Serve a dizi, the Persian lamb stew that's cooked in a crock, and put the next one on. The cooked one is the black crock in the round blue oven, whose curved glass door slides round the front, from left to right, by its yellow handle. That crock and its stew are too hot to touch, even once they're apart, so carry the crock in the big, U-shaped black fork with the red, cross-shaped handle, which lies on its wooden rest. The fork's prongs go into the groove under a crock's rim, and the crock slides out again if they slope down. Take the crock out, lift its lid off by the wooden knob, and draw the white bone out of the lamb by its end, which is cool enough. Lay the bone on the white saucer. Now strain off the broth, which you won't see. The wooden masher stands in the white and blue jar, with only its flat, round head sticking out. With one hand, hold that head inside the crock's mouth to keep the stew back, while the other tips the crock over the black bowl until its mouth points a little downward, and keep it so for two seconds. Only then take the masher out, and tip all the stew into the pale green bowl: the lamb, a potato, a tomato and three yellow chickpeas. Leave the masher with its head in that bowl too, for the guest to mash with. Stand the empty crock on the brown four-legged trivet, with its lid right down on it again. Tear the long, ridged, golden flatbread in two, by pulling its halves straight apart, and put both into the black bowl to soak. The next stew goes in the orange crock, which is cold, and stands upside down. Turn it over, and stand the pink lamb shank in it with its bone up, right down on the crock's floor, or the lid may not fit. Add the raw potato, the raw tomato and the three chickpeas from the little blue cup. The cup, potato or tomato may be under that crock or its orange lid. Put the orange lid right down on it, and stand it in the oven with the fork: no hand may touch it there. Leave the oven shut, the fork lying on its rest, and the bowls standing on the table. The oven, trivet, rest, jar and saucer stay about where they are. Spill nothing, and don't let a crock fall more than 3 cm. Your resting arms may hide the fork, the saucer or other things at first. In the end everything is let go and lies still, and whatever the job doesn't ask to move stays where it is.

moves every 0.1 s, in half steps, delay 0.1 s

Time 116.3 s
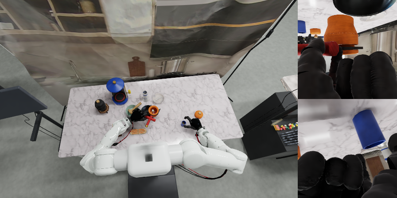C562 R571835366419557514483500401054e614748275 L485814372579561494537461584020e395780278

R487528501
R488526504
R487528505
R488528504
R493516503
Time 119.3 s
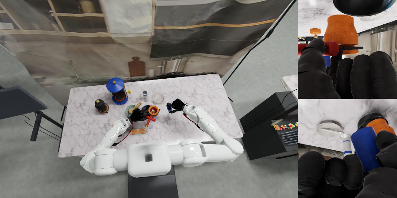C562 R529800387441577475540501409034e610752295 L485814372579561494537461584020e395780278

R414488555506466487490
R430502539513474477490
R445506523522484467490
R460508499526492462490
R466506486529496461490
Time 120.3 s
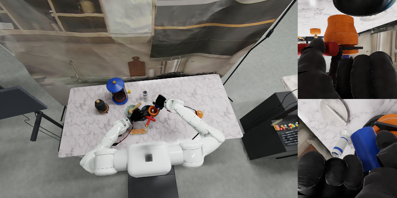C562 R510803392486598490558500418034e597765312 L485814372579561494537461584020e395780278

hold
hold
R503502502503502495490
R507506504504504491490
R502504501511502483490
R499502502517500475490
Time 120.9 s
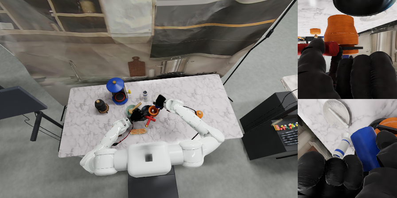C562 R512803393491599493556499417034e596765313 L485814372579561494537461584020e395780278

R493500496521498469490
R491498496525498466490
R487498494526498465490
R488500492528498463490
R485500490528498463490
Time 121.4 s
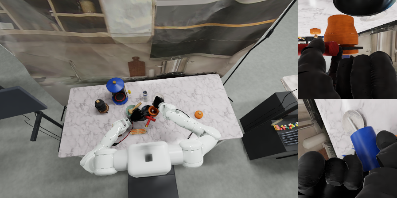C562 R512803394526595517555500417034e591768316 L485814372579561494537461584020e395780278

R485502490526498462490
R483498489525496464490
R485496490524498465490
R487496491521498469490
R487498491517498471490
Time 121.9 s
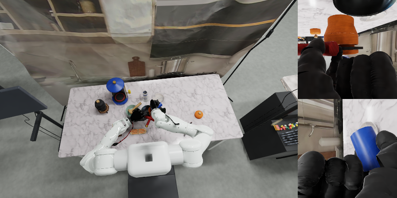C562 R510802393552577536556501417034e584771320 L485814372579561494537461584020e395780278

R493498493515500474490
R492500494513498480490
R495502497507498490490
hold
hold
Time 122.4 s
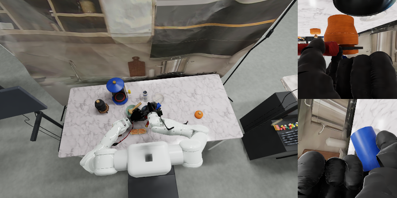C562 R509802391564563544557500418034e579773322 L485814372579561494537461584020e395780278

hold
hold
hold
hold
hold
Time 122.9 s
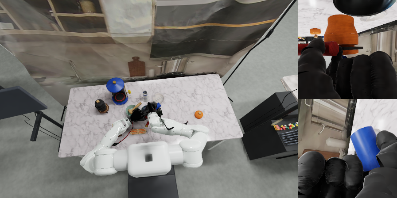C562 R509802391564563544557500418034e579773322 L485814372579561494537461584020e395780278

hold
hold
hold
hold
hold
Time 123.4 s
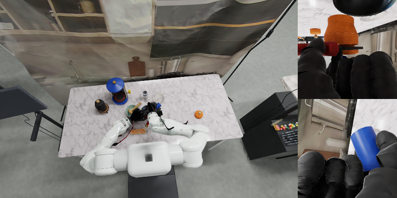C562 R509802391564563544557500418034e579773322 L485814372579561494537461584020e395780278

R503498502493500510490
R507498504487500520490
R515494510479502534490
R518496512471502543490
R526490518465502551490
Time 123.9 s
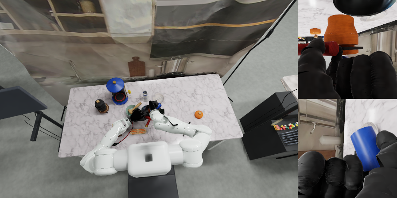C562 R510802392548582532557499418034e585770320 L485814372579561494537461584020e395780278

R528490519462502559490
R533488522461504561490
R535492524460506560490
R563514504471518557490
R587540479479528556490
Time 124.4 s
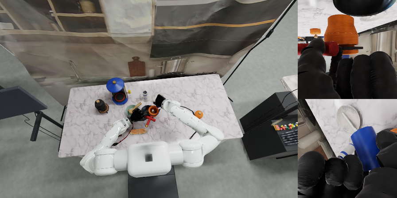C562 R516801395495600500554503416034e599762310 L485814372579561494537461584020e395780278

R600566452482534551490
R603570444485538548490
R603574437486538546490
R603574437486538546490
R604578435484538545490
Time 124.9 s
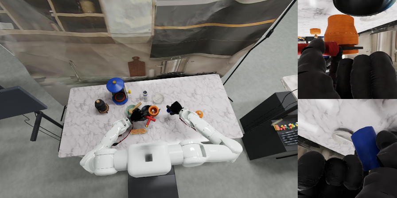C562 R538815384452588497525510404034e613750290 L485814372579561494537461584020e395780278

R606578437486540546490
R605576438486538546490
R602576439486538546490
R579572455489530534490
R559570467491520523490
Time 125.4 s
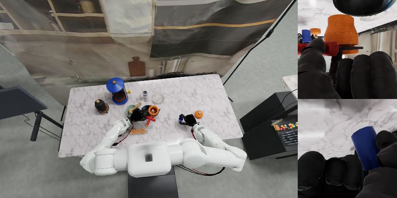C562 R561832369420560509490502400034e614748279 L485814372579561494537461584020e395780278

R529554486497510512490
R516544498499506502490
R505520503500502500528
R503508502500502500528
R504504501500500500521
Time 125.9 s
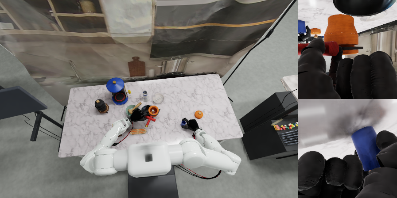C562 R567843366417554513483498401053e610756275 L485814372579561494537461584020e395780278

hold
R507476500
R513454499
R527438506502500494500
R537436510502498489500
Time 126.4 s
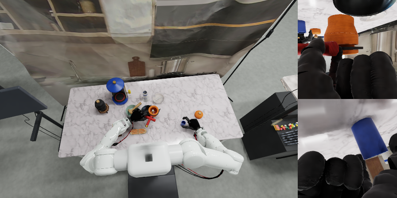C562 R569837367417554513483498401055e612751276 L485814372579561494537461584020e395780278

R554456524502494479500
R567478536500492471500
R578486546502492468496
R578486548504492466500
R579486551504492466500
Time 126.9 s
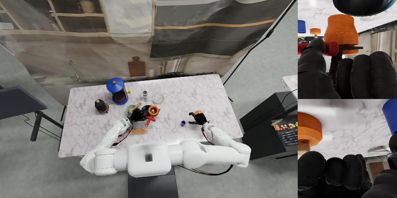C562 R586829375432573508491503400054e617737284 L485814372579561494537461584020e395780278

R579484551504492469500
R579482551504494469495
R579482551505494467495
R568484546505494472500
R556488538503496478500
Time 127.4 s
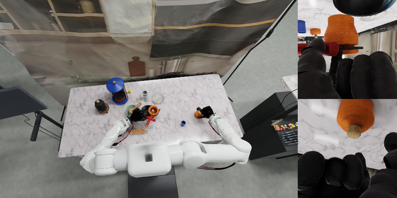C562 R605826386455589506500507400048e617736287 L485814372579561494537461584020e395780278

R530492523501498488500
R510494510
hold
hold
hold
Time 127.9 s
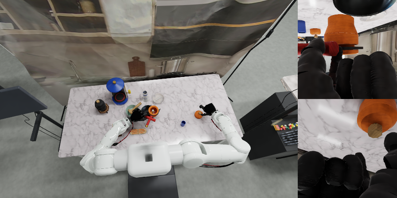C562 R609825389460591506501507400048e617739287 L485814372579561494537461584020e395780278

Re495524482
Re489548466
R501496503e483560462
R503490507e479560467
R503490507
R503490507
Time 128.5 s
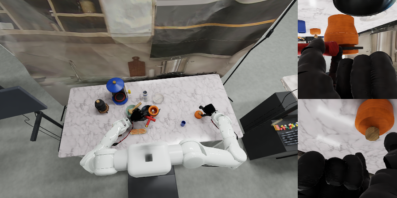C562 R609826388459591505501506400048e614749281 L485814372579561494537461584020e395780278

R501494506
hold
hold
R497514501
R492528502
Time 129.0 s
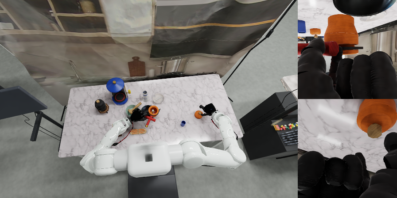C562 R609826389460591506501507400048e613750281 L485814372579561494537461584020e395780278

R488534499
R489532502
R491532503
R491534503
R496518502
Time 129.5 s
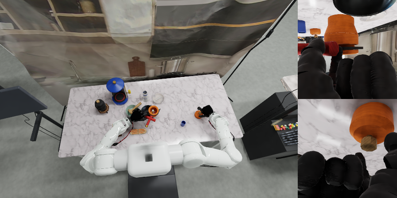C562 R606835389460591506501507400048e611756282 L485814372579561494537461584020e395780278

R499504502
R502498504
R502498504
hold
hold
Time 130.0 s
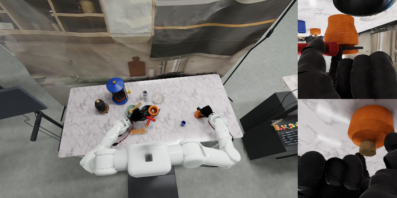C562 R606836389460591506501507400048e610757283 L485814372579561494537461584020e395780278

hold
R497498501502500501460
R497498501502500501460
R498500499500500500483
R498500499500500500483
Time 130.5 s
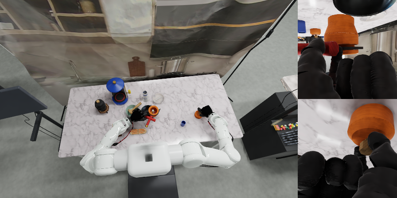C562 R605836389459591506501507400021e610757282 L485814372579561494537461584020e395780278

R498500499500500500483
hold
R498478499
R498456499
R477432499498498492490
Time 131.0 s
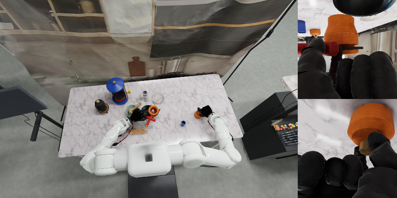C562 R605832389459591506501507400021e611754281 L485814372579561494537461584020e395780278

R452426496496494485490
R416432492494488481490
R404442488491488477490
R395446487492486476490
R395442491494486477490
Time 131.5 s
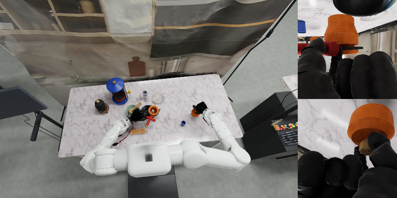C562 R588817387477597498507500400021e616741280 L485814372579561494537461584020e395780278

R397446491493486478490
R400446490493486478490
R418456493495490482490
R434466494496492485490
R465486495497494491490
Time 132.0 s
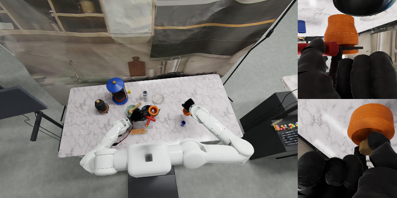C562 R566805385494599491514492401021e618732287 L485814372579561494537461584020e395780278

R488496497
Re501506496
hold
hold
hold
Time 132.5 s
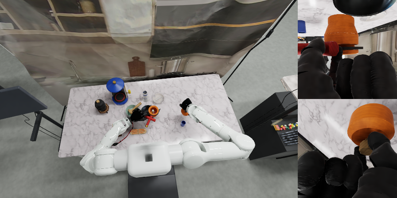C562 R565805385496600491516492402021e618729291 L485814372579561494537461584020e395780278

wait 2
R477492487501498506490
R455484477503494509490
R429474469504492515490
R416470467504490515490
R407468470503488517490
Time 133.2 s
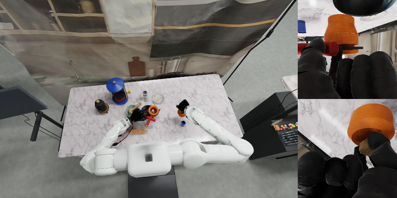C562 R553800379489599493522495402021e618735288 L485814372579561494537461584020e395780278

R406468475505486518490
R406468485506486516490
R406470489503488517490
R399466496504488519490
R395462501505486521490e467596521
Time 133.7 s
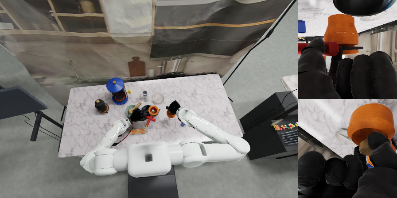C562 R529793375474596494532502405021e614743292 L485814372579561494537461584020e395780278

R402464513506488519490
R406466521506488519490
R412470534505488518490
R416474542504490515490
R442502536503494509490
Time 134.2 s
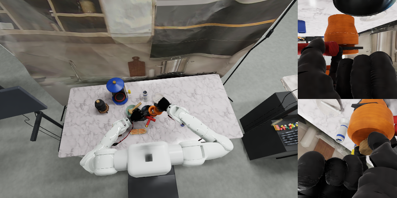C562 R505785381460592495541513410021e604762300 L485814372579561494537461584020e395780278

R465532522501496506490
R488530511
R496512502
hold
hold
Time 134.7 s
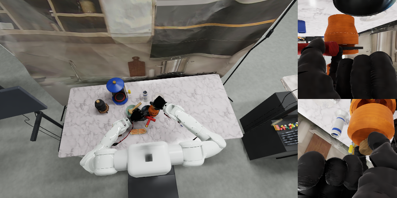C562 R501789384458591494543514411021e598768304 L485814372579561494537461584020e395780278

hold
R499512502
R499526504
R500536500
R500536500
R500530500
R501524498
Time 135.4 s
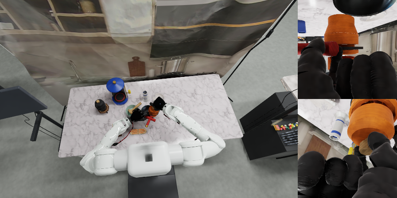C562 R500795385458591495542515411021e598769303 L485814372579561494537461584020e395780278

R501514498
R501508498
R503504499499500502529
R503504499499500502529
R504504501500500500521
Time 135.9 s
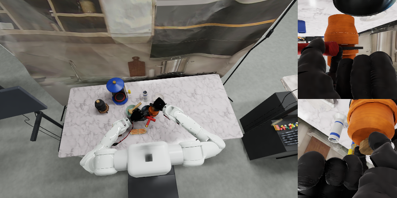C562 R500797385457590494543515411041e598769303 L485814372579561494537461584020e395780278

R504502501
R506482502
R508462503
R508446503
R508444503
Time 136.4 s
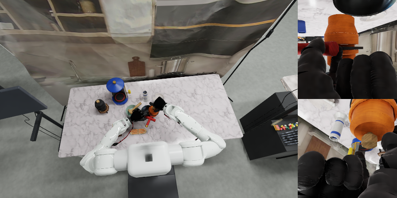C562 R501791385458590494543514411044e598768303 L485814372579561494537461584020e395780278

R505464503
R504486505
hold
hold
L479498495498494499490
L458496494498488496490
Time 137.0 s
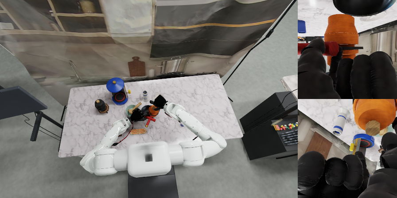C562 R502787385458590495543515411044e599767304 L484813372580560495535461585020e394779276

L438496492497480493490
L432494490497476493490
L423492489498474496490
L419486488499470497490
L416486489500468500490
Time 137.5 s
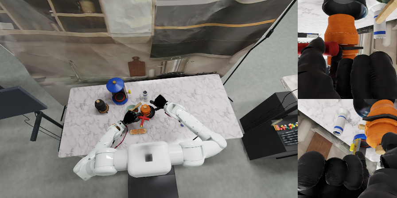C562 R502787385458590495543515411044e599767304 L466811371582556512513461591020e388774265

L416486489499468502490
L417490497500468500490
L418492503500466500490
L422498512500466500490
L423498518500468500490
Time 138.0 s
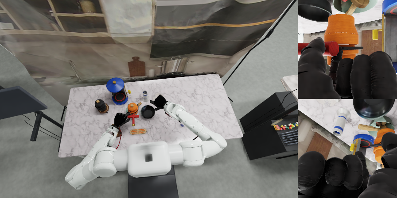C562 R502787385458590495543515411044e599767304 L445809371574557536486461591020e384768255

L429504529500470500490
L435508538500472500490
L449518547500480500490
L460520552500486500490
L472522551500492500490
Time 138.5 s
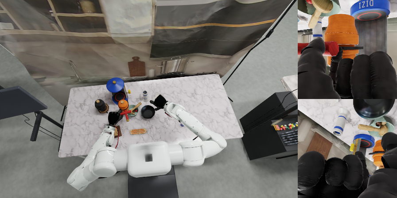C562 R502787385458590495543515411044e599767304 L431811380566557550468461586020e386770254

L480522547500494500490
L490512529
L498502511
hold
hold
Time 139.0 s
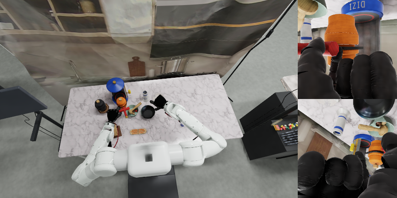C562 R502787385458590495543515411044e599767304 L428814387564557552464461585020e389774260

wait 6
L492506519
L484512538
L478512550
L478510553498500499490
L477506555
L477504555
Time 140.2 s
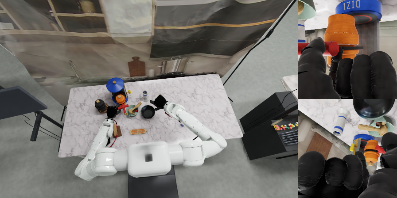C562 R502787385458590495543515411044e599767304 L423818398564557551465463586020e392778268

L477502555
L479504556
L479502556
L479502556498500499490
L482506544497500498490
